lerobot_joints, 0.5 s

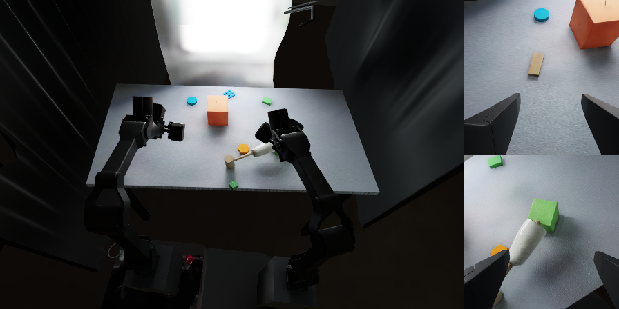R joints 18 94 83 -47 19 45, 410 -172 205, 59 -14 -80, -46 -87 -19, 76. L joints 4 93 76 -31 7 7, 447 262 192, 67 -8 -74, -10 -99 1, 55. Camera -115 -21 929, 54 3 -84, 9 -100 3
{"right_j1.pos": 18.2, "right_j2.pos": 93.7, "right_j3.pos": 83.0, "right_j4.pos": -46.6, "right_j5.pos": 19.0, "right_j6.pos": 44.7, "right_grip.pos": 88, "left_j1.pos": 3.9, "left_j2.pos": 93.2, "left_j3.pos": 76.2, "left_j4.pos": -30.9, "left_j5.pos": 7.1, "left_j6.pos": 7.1, "left_grip.pos": 64}

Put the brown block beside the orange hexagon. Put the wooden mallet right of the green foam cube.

{"right_j1.pos": 23.7, "right_j2.pos": 116.4, "right_j3.pos": 97.6, "right_j4.pos": -48.3, "right_j5.pos": 18.6, "right_j6.pos": 82.9, "right_grip.pos": 88, "left_j1.pos": 5.5, "left_j2.pos": 126.4, "left_j3.pos": 103.5, "left_j4.pos": -35.2, "left_j5.pos": 11.9, "left_j6.pos": 17.3, "left_grip.pos": 65}
